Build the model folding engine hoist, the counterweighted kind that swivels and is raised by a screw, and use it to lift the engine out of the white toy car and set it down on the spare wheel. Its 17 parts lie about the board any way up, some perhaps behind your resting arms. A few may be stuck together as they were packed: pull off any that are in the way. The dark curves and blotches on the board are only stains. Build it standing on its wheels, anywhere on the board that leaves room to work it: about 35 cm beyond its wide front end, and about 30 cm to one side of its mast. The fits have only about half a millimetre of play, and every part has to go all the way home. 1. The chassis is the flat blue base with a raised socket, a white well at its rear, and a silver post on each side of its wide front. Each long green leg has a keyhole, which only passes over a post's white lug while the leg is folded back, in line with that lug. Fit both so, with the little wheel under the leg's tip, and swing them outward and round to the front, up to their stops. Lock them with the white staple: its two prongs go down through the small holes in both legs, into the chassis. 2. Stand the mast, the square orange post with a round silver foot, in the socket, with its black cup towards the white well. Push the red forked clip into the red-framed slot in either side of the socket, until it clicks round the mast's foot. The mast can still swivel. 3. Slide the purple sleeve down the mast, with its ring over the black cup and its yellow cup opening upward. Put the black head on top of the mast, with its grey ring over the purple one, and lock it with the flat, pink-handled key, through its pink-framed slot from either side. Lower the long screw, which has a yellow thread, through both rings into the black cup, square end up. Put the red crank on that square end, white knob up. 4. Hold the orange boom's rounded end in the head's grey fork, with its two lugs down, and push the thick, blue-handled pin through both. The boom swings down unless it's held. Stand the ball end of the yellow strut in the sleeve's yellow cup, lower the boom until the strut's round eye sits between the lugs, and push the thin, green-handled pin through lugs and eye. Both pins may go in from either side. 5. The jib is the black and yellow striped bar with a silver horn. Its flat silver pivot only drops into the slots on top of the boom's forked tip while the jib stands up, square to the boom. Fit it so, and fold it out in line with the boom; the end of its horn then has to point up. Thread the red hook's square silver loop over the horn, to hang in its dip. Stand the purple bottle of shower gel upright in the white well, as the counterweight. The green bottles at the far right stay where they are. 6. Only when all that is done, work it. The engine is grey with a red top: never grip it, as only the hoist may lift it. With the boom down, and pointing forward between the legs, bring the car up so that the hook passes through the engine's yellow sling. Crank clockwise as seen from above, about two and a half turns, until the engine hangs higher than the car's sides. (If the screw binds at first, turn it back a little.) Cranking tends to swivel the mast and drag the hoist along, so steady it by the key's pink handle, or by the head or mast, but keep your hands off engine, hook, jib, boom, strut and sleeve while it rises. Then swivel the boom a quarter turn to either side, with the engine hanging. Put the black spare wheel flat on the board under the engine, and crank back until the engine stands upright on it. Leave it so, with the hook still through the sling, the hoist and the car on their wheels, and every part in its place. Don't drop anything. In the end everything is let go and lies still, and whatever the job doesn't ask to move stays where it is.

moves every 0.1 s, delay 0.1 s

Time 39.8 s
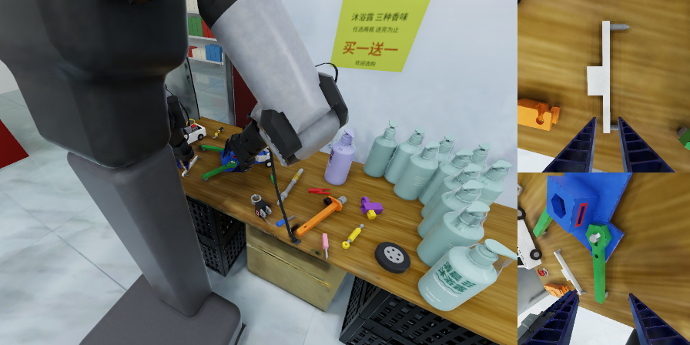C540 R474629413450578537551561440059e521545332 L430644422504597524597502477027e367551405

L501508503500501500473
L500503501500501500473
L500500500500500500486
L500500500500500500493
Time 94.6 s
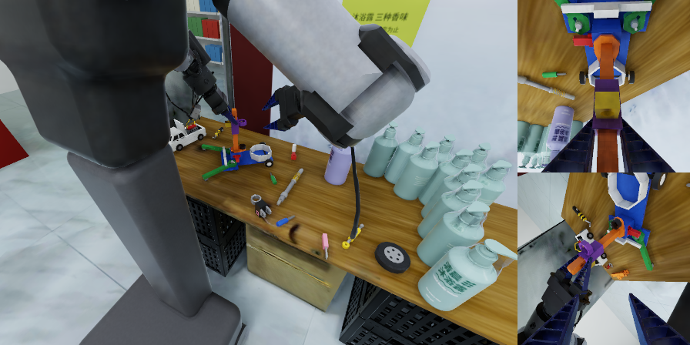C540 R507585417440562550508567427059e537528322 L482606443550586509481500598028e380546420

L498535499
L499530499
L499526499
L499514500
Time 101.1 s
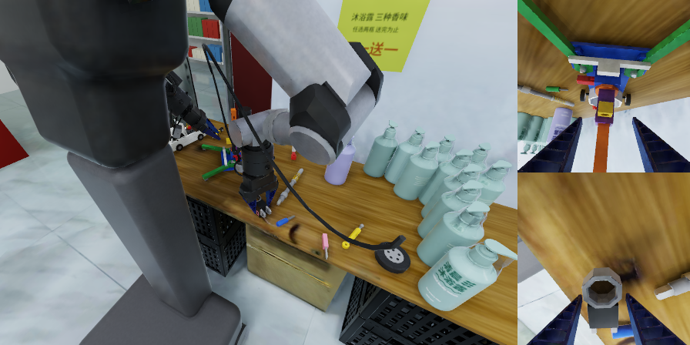C540 R505642370500600500581500558038e530537325 L464616440562578508475509597059e360548407

R500500499500500500462
R500500499500500500473
R500500499500500500473
R500500499500500500473
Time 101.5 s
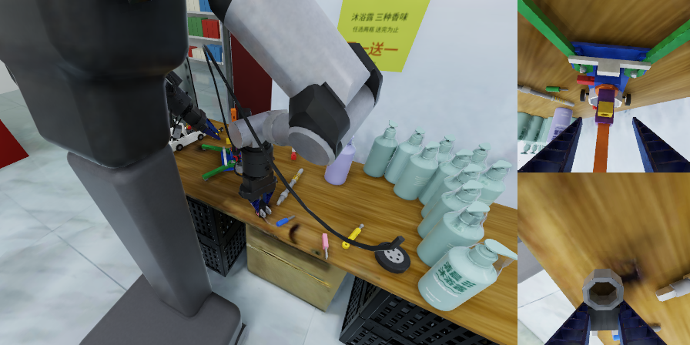C540 R505642370500600501581500558028e530537325 L464616440562578508475509597059e359548407

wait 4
R500492499 L498504500507504499500
R500483500 L496509501513508498500
R496476510500507502490 L491515499520515498500
R493472520500515503490 L489517500526519498500
R490466535501525505490 L490513496529520499500
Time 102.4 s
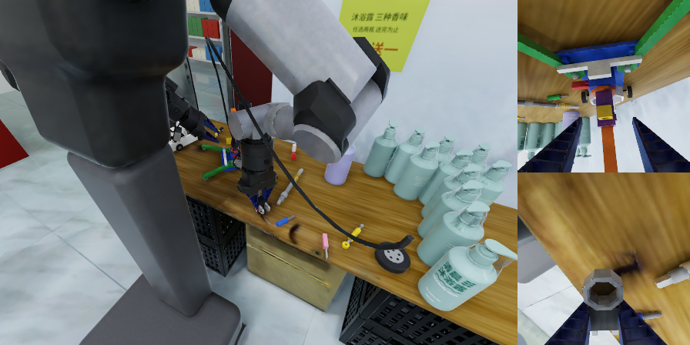C540 R504634371498600499587502549028e531536326 L463619441568571518495481598059e356547405

R485463543501531506490 L493507492530520499500
R485461548501534506490 L499493487531520499500
R485461546501534506490 L502484484531520500500
R488459548502534504490 L501467479530521501500
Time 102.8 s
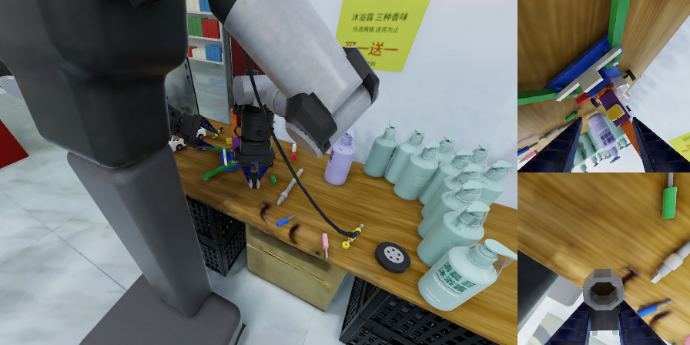C540 R497619387489599501599511501028e529538333 L462617437575560527522439576059e350544402

R489457549503535503490 L495457477530522504500e475487488
R491455551504535501490 L486451475528523506500e468477499
R493453550504534499490 L481447476527524507500
R492454551503534497490e493495548 L478447476526524508500
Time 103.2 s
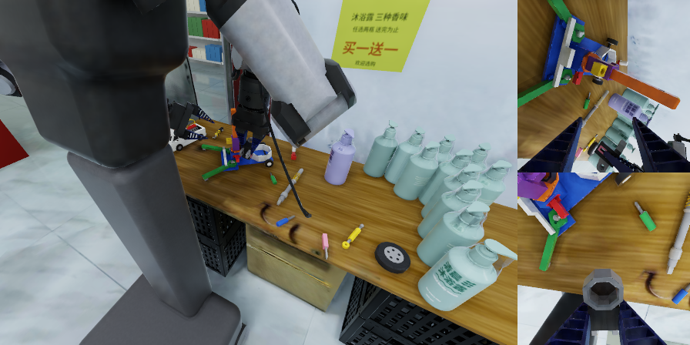C540 R493601406491599509586512450028e525540347 L457598428579556526547418532059e339536401

R490455552502534497490e493488555 L478447475524524508500
R486460552498532498490 L482459481518518507500
R481463553496532499490 L487470487513513505500e486473510
R481469551494531499490e488459566 L494485493506506502500e493487502
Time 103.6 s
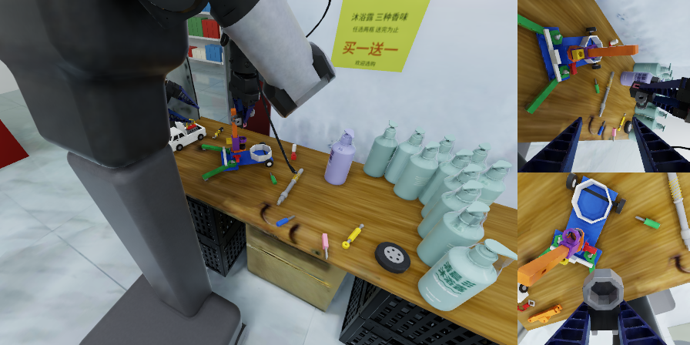C540 R487585426499600509550509414028e520534369 L450581420579558520560420495059e330523408

R480475548492530500490e477461558 L497496498
R486490536494522500490
R490502524496513500490
R496505510498506499490
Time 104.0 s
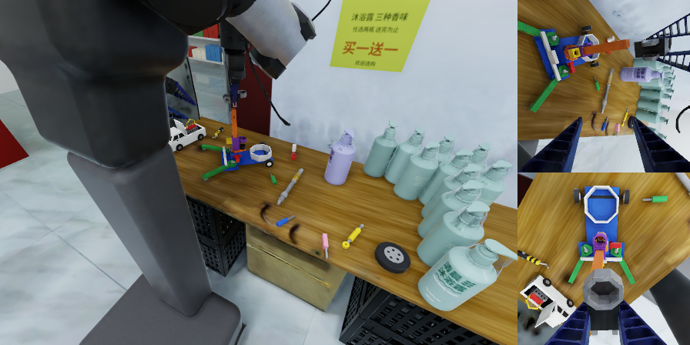C540 R481580441500600500520500402028e514523386 L449580420579558520560420494059e329520408

R498501504e501493504
Re505494502
R501498502
R499498501
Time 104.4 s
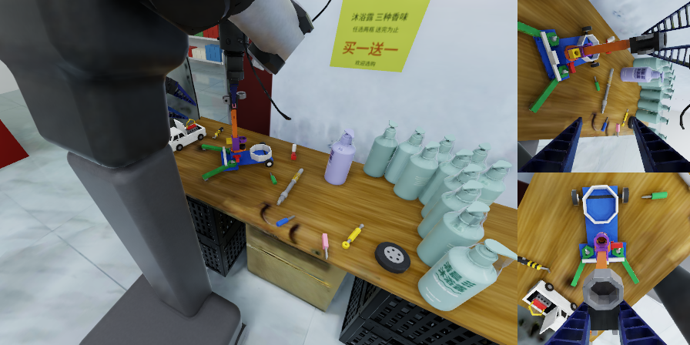C540 R480581442501600500518500402028e513521388 L449580420579558520560420494059e329520408

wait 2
R498500502500500501490
R496501503
R496502502
R498503501e508488503
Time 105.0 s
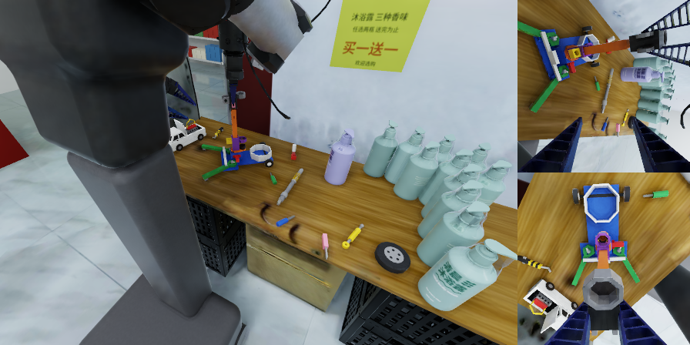C540 R478581442499600500519500402028e513520388 L449580420579558520560420494059e329520408

R500504500e511485503
R505504500
R502505500
R501506500
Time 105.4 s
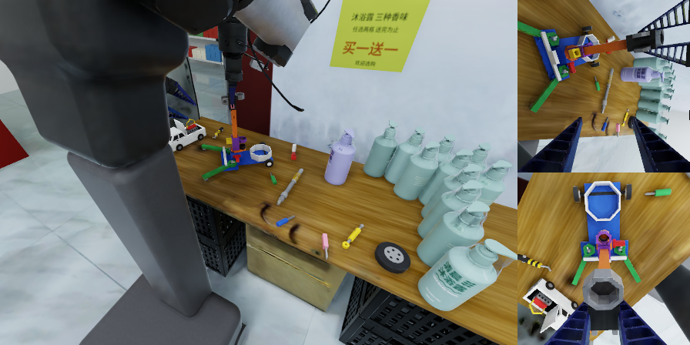C540 R479582443500600501519501402028e515517389 L449580420579558520560420494059e329520408

R501507500e506491502
R500508499e506490502
R504507500
R501508499
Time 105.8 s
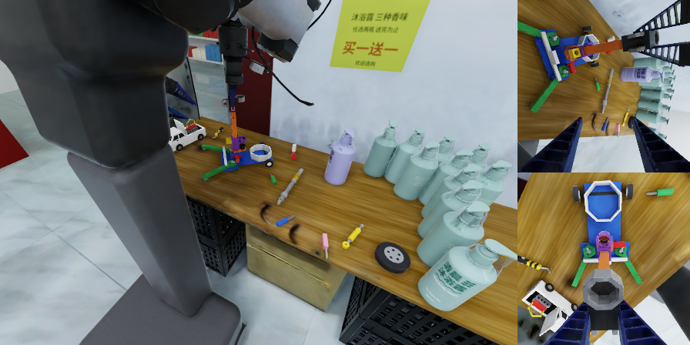C540 R479585443500600501519501402028e516516389 L449580420579558520560420494059e329520408

R501508500
R500508499
R500508499e502495501
R500508499e503494502
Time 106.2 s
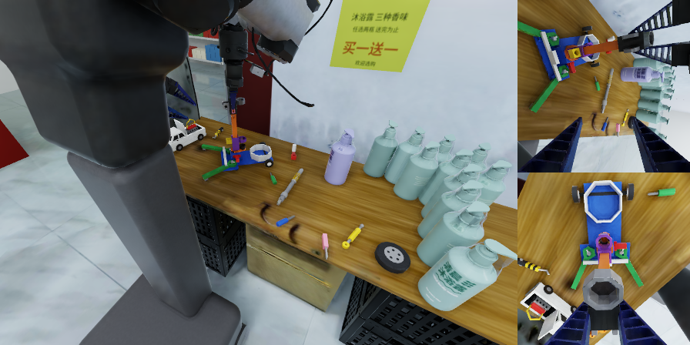C540 R478588442500600500519500402028e516516389 L449580420579558520560420494059e329520408

R502507500
R501507500
R501507500
R500508499
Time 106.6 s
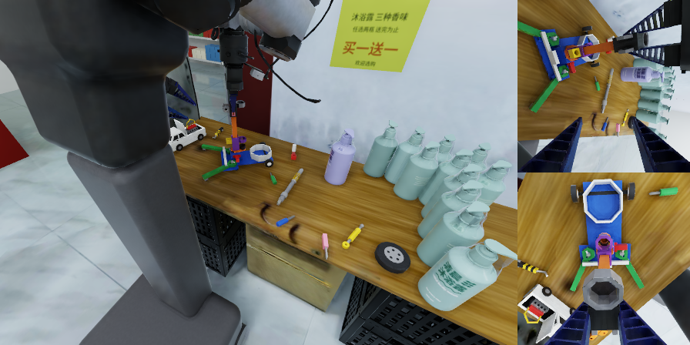C540 R479590443500600501519501402028e516515389 L449580420579558520560420494059e329520408

R500509499
R500500500
R500500500
hold
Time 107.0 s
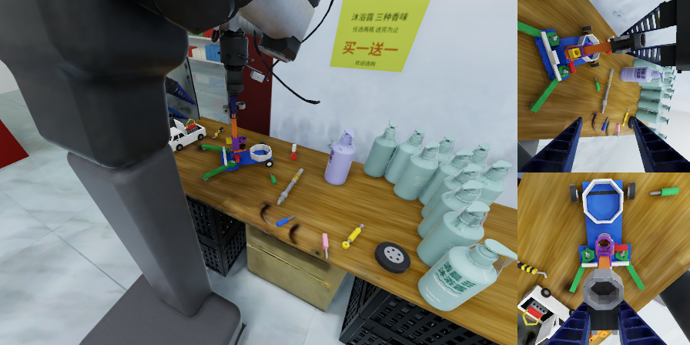C540 R479591443500600500518500402028e516516389 L449580420579558520560420494059e329520408

hold
R500503500
R500506500
R499508500499500500490
R499509500
R500508499499501499490
R500504499
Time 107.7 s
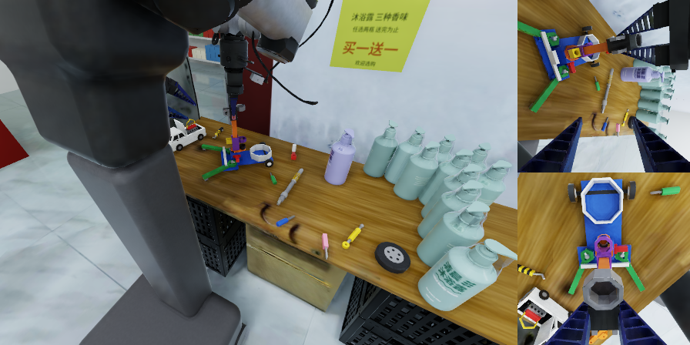C540 R479593443501600499518499402028e515516390 L449580420579558520560420494059e329520408

R500502500
R500502499
R500502499
R500502499
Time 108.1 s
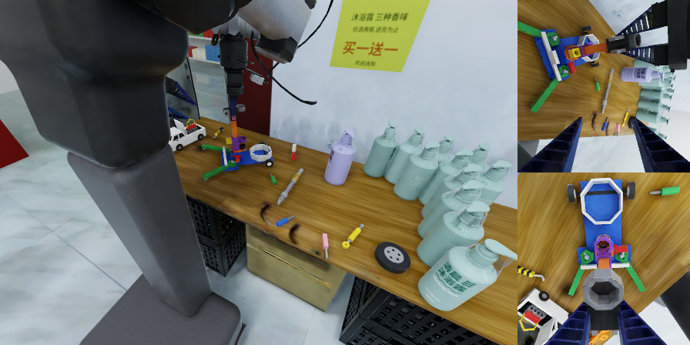C540 R479593443501600499520499402028e514516390 L449580420579558520560420494059e329520408

R500502499
R500502499
R500502499
R499502499500493500490
R499502499500485500490
R499502500500482500490
R499502500500481500490
R499502499500480500490
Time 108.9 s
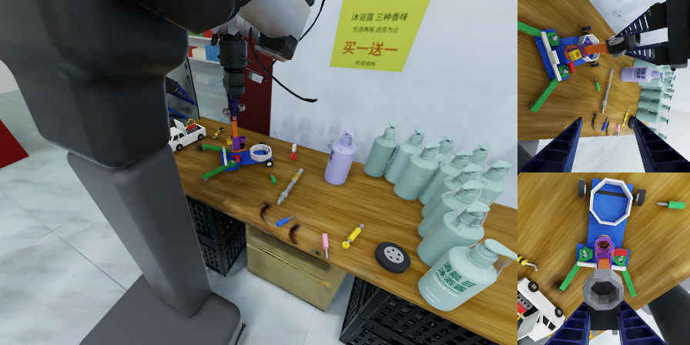C540 R479593443501600500542499409028e514515391 L449580420579558520560420494059e329520408

R499502499500480500490
R499502499499480500490
R499502499499480500490
R499502499500481500490
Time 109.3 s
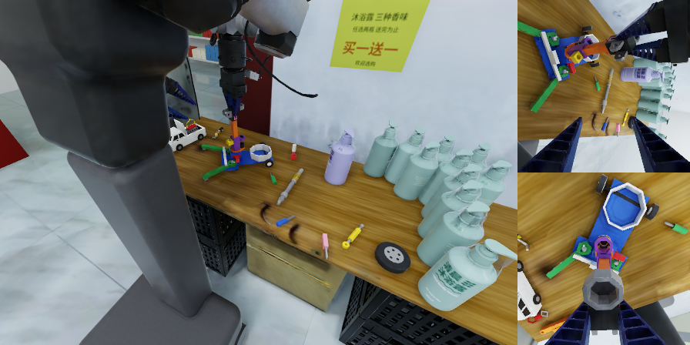C540 R479593443501600500567499426028e513514392 L449580420579558520560420494059e329520408

R499502499500481500490
R499502499500483500490
R499502499500485500490
R499502499500492500490
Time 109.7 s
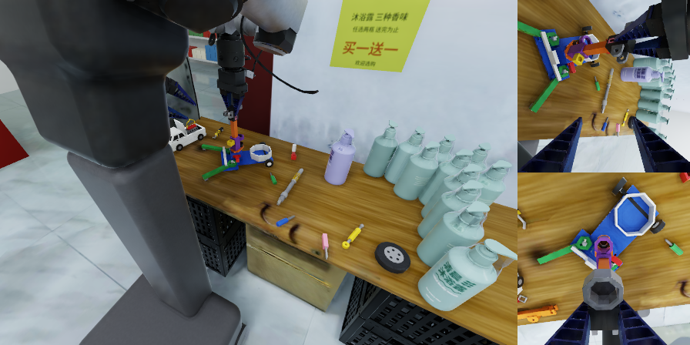C540 R479593443501600500584499446028e512513393 L449580420579558520560420494059e329520408

R499502500
R499502500
R499502499
R499502499
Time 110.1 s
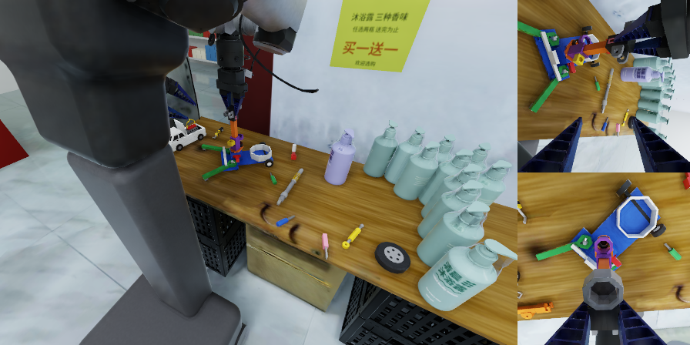C540 R479593443501600500585499447028e512513393 L449580420579558520560420494059e329520408

R499502499
R499502499
R499502499
R499502499500499500514
R499502499500499500510
R499502499500500500508
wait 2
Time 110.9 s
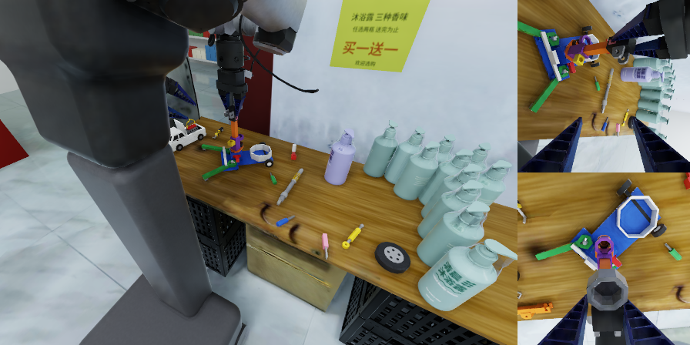C540 R479594443501600500585499447037e512512393 L449580420579558520560420494059e329520408

hold
R500488500
R500476500
R503471498501500501500
R504473495502499502500
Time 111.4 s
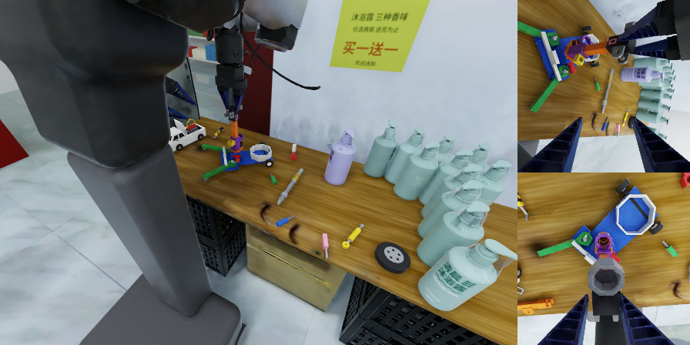C540 R478587442500600500585500447037e517511390 L449580420579558520560420494059e329520408

R515484475505497508500
R523493456508495513500
R534508444507495512500
R532515445506493511500
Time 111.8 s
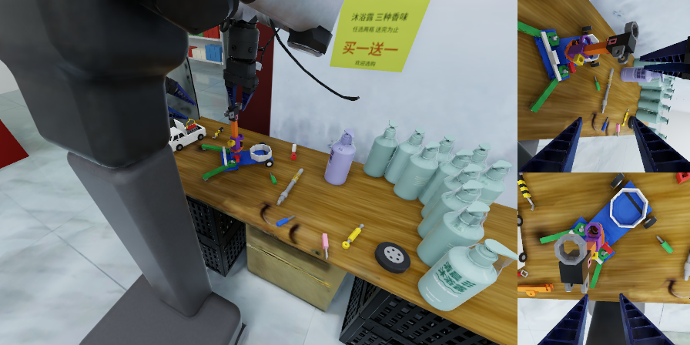C540 R488584428486599509587517453037e534511373 L449580420579558520560420494059e329520408

R537523446504494507500
R540526449503494504500
R542528451501494502500
R543530453500496500500
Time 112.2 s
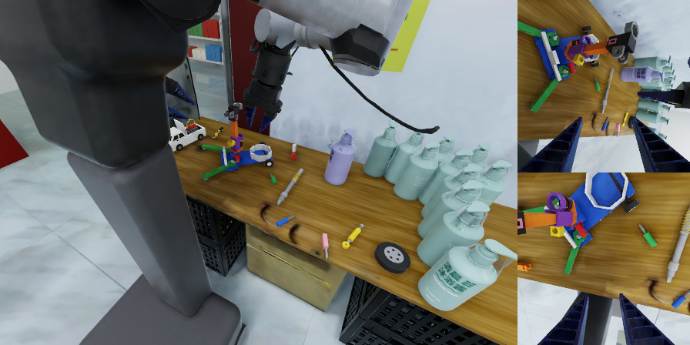C540 R504595407478597512590525464037e547511347 L449580420579558520560420494059e329520408

R544531455500496499500e505496454
R544532455500495498500e501497459
R546532455499496497500
R547532454498496497500
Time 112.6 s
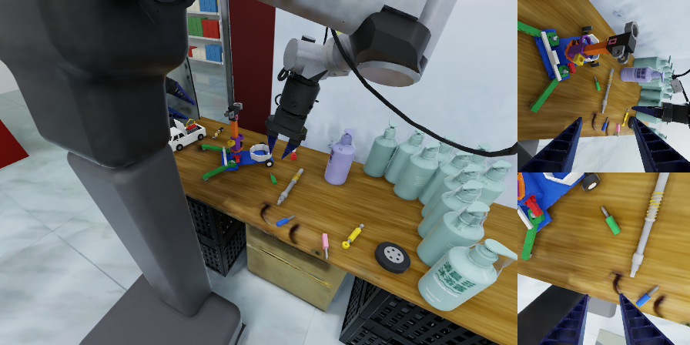C540 R524609387479597510594523473037e549508330 L449580420579558520560420494059e329520408

R546531453496496497500
R546531450493496496500
R544529448490494494500
R543527446487494492500
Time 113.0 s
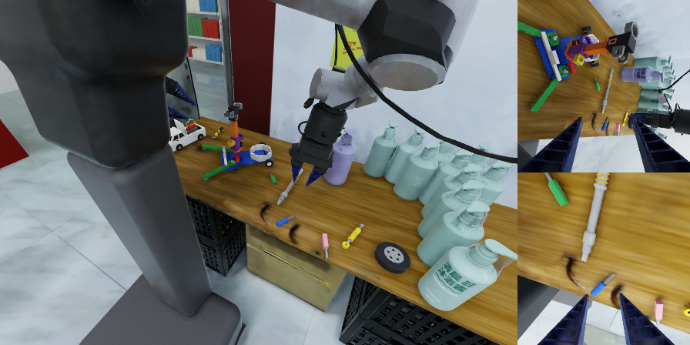C540 R540620370484599501597516479037e548509325 L449580420579558520560420494059e329520408

R536526445483494491500
R531525445480493491500e492524508
R520524463486495494500e491525507
R510523478493499497500
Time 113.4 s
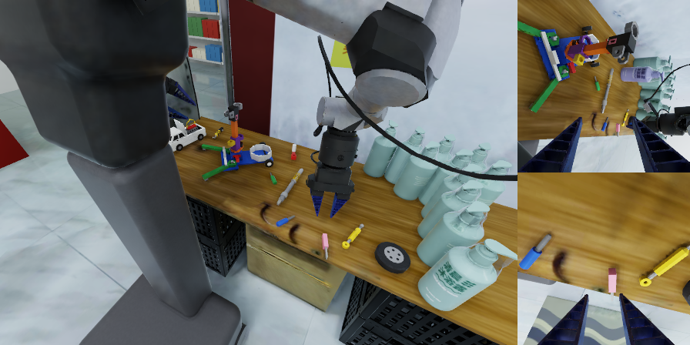C540 R552631350496597477599501487037e546514326 L449580420579558520560420494059e329520408

R505513489497500498500
R503504495
R502500500
hold
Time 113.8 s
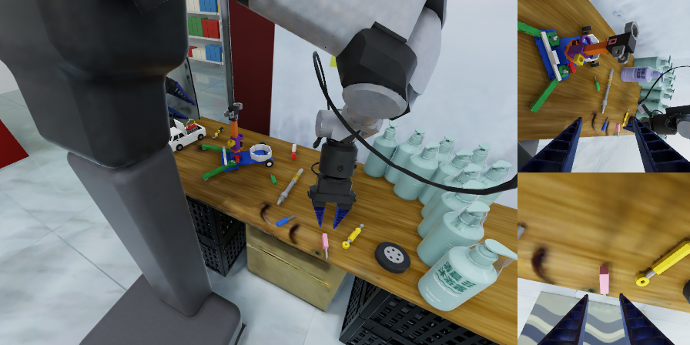C540 R553634347498597475599499487037e544519327 L449580420579558520560420494059e329520408

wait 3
R501508498
R501516496499501501500
R500522494
R500524493
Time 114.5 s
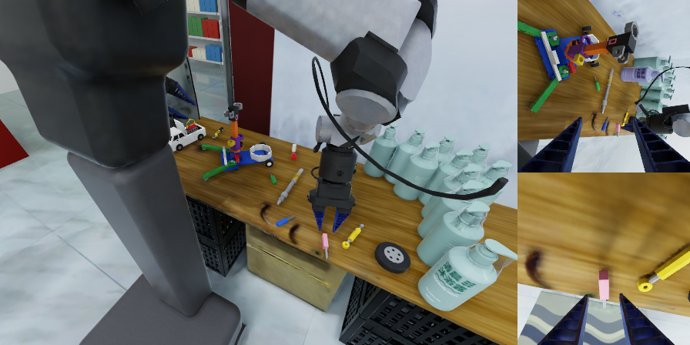C540 R553641346497596474599500487037e542523329 L449580420579558520560420494059e329520408

R500519494
R500514495
R501507497499500500462
R500502498499500500462
